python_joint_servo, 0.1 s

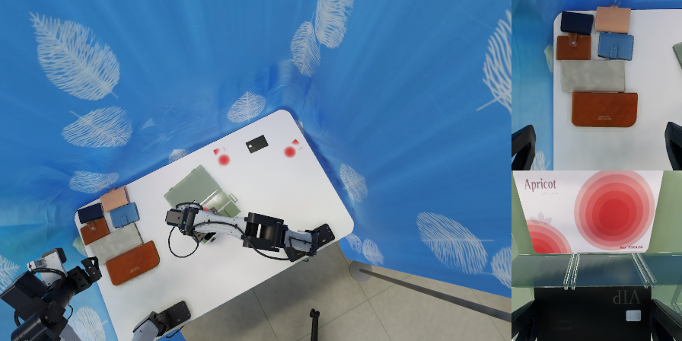R joints 53 123 95 -66 -3 38, 232 7 44, -8 -3 -100, 25 -97 0, 84. L joints 13 76 99 -85 6 11, 268 356 321, 48 0 -88, 1 -100 0, 98. Camera 106 -144 1192, 20 -9 -97, -46 -89 -1
right.servo_j([0.919, 2.155, 1.659, -1.146, -0.049, 0.661])
right.gripper.move(0.084)
left.servo_j([0.231, 1.331, 1.727, -1.484, 0.107, 0.197])
left.gripper.move(0.098)

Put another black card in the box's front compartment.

right.servo_j([0.914, 2.174, 1.652, -1.127, -0.048, 0.655])
right.gripper.move(0.081)
